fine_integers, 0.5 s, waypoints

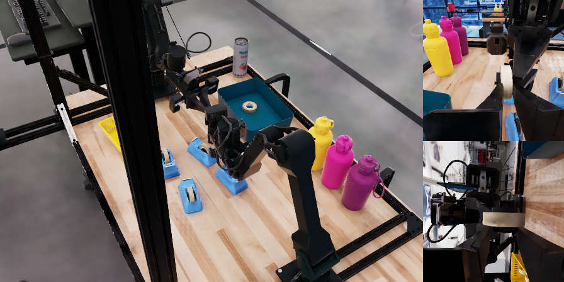R 7 66 154, 20 98 -9, 3 -10 -99, 25. L 19 97 161, 15 -96 -23, -99 -16 0, 11. Camera -449 -754 981, 35 62 -70, 87 -49 0
724,6609,15369,-16638,1289,-1852,2506,1906,9686,16069,15044,-12888,11960,1075

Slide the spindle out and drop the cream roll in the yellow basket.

838,6570,15253,-16668,1309,-1880,1362,4039,13186,15837,15063,-12892,11909,3
